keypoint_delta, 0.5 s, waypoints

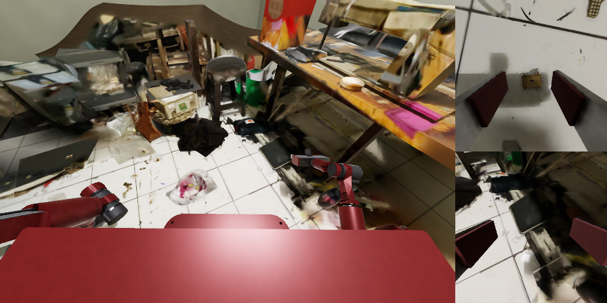R 430 728 530, 1 68 73, 100 0 -1, 92. L -730 997 240, -23 92 32, 81 -1 59, 51. Base. Camera 1050, 0 79 61, 100 -1 0

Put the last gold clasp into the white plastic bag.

R500500500500500500500500500 L504512507497500502493499492 B500500500
